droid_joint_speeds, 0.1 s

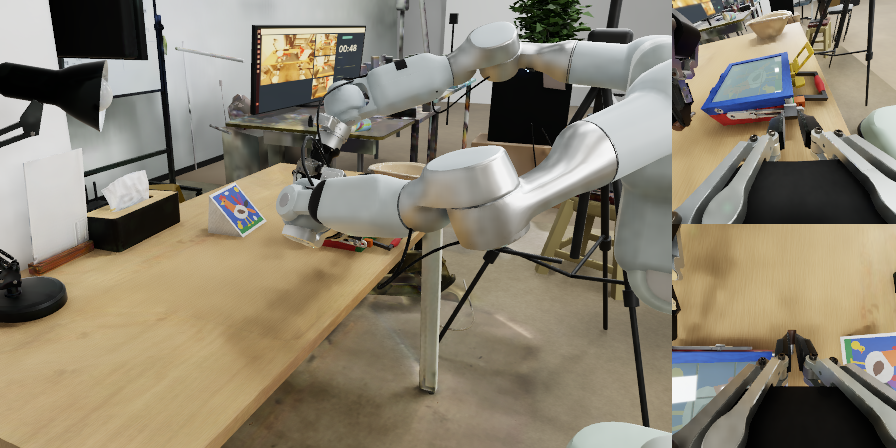R joints 33 85 -98 36 67 -4 -51, 721 50 57, 21 50 -84, 97 2 25, 11. L joints -4 -47 51 -66 -46 -5 59, 568 54 37, 6 -86 -51, -99 -1 -10, 17. Camera 121 1120 484, 40 -86 -33, -91 -42 0

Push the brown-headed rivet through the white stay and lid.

[0.00, 0.00, 0.00, 0.00, 0.00, 0.00, 0.00, 1.00, -0.02, -0.01, 0.01, -0.01, 0.01, 0.04, -0.01, 0.96]
